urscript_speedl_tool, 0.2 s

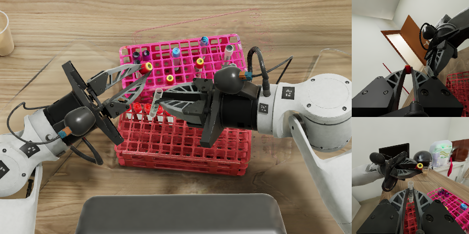R -35 661 368, -94 24 24, 27 12 95, 11. L -57 622 398, 82 -16 55, 52 61 -60, 14. Camera 859, -1 89 45, 100 1 0

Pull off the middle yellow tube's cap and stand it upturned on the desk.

speedl(in_tool([-0.029, -0.049, 0.053, -0.28, -0.15, 0.01]), a=5) # right
rq_move(255) # right
speedl(in_tool([-0.022, 0.066, -0.076, -0.16, -0.82, 1.66]), a=5) # left
rq_move(255) # left
